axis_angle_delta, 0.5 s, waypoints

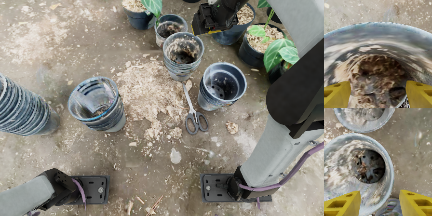R 463 -162 226, 30 22 -93, 31 -94 -13, 42. L 241 415 332, 38 25 -89, 57 -82 1, 59. Camera 52 -20 607, 36 -1 -93, -1 -100 0

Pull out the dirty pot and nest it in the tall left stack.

right position: -0.1 -0.1 -0.1; rotation: 0.74 0.29 -0.61 0.8; gripper: 4.2
left position: -0.2 0.3 -0.7; rotation: 0.17 0.88 0.44 1.9; gripper: 9.4
